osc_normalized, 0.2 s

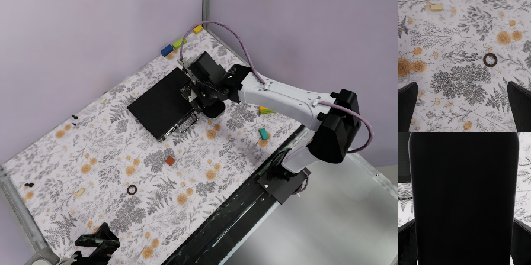R 394 -241 142, 54 0 -84, 2 -100 1, 84. L 254 282 224, 86 -2 -50, 7 -99 15, 94. Camera 152 -10 765, 24 -20 -95, -66 -75 0

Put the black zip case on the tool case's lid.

[0.183, 0.009, 0.003, 0.005, 0.002, 0.022, 0.09, 0.000, 0.000, 0.000, 0.000, 0.000, 0.000, -1.00]
